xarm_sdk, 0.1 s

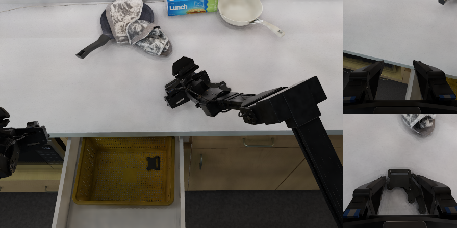R 574 10 18, 68 39 -61, 58 -81 12, 64. L 370 417 123, 78 19 -59, 23 -97 0, 58. Camera -15 15 845, 50 1 -87, -1 -100 -2
right.set_servo_cartesian([574.0, 9.5, 17.9, 168.6, -51.2, 44.4])
right.set_gripper_position(810)
left.set_servo_cartesian([370.0, 416.9, 123.2, 180.0, -53.7, 13.5])
left.set_gripper_position(740)

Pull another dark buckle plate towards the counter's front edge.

right.set_servo_cartesian([571.4, 14.6, 10.2, 168.7, -51.2, 45.1])
right.set_gripper_position(827)
left.set_servo_cartesian([369.8, 416.8, 123.2, 179.9, -53.7, 13.5])
left.set_gripper_position(748)
